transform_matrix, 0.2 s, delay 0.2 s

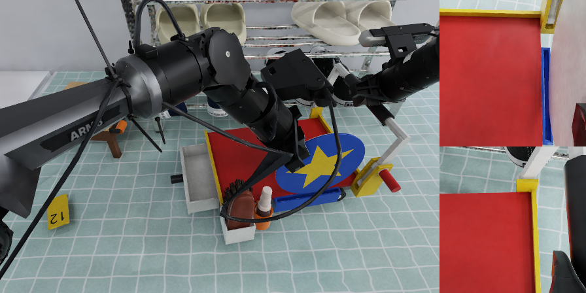R 451 -242 204, 56 10 -82, 17 -98 0, 25. L 306 -80 213, 10 -62 -78, -99 -15 0, 4. Camera 6 48 538, 69 0 -72, -1 -100 -1
right matrix: 0.808 0.174 0.562 0.451 0.145 -0.985 0.096 -0.242 0.570 0.004 -0.821 0.204; gripper: 0.025
left matrix: 0.115 -0.989 0.098 0.306 -0.771 -0.151 -0.619 -0.080 0.626 -0.004 -0.779 0.213; gripper: 0.004

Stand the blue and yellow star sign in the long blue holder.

right matrix: 0.808 0.174 0.563 0.451 0.146 -0.985 0.096 -0.242 0.571 0.005 -0.821 0.204
left matrix: 0.128 -0.987 0.099 0.308 -0.763 -0.162 -0.626 -0.082 0.633 0.005 -0.774 0.210; gripper: 0.000
